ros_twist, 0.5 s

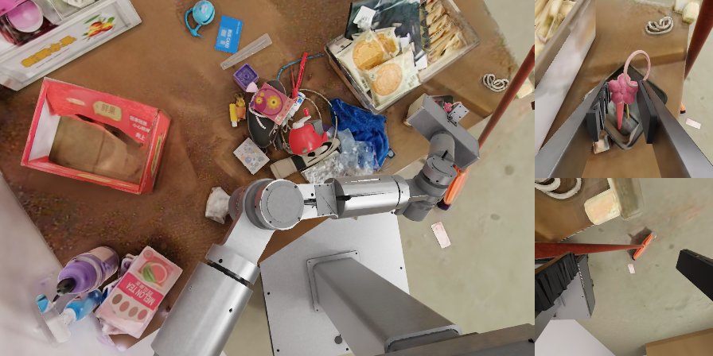R 412 -525 82, -3 0 -100, 2 -100 -1, 96. L 434 -234 85, 44 -53 -72, -77 -64 0, 25. Camera 342 293 960, 0 -8 -100, -16 -98 8

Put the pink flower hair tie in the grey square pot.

right_twist: {linear: {x: 0.000, y: 0.000, z: 0.000}, angular: {x: 0.00, y: 0.00, z: 0.00}}
right_gripper: {position: 0.096}
left_twist: {linear: {x: 0.004, y: -0.004, z: -0.061}, angular: {x: 0.00, y: 0.00, z: 0.00}}
left_gripper: {position: 0.022}
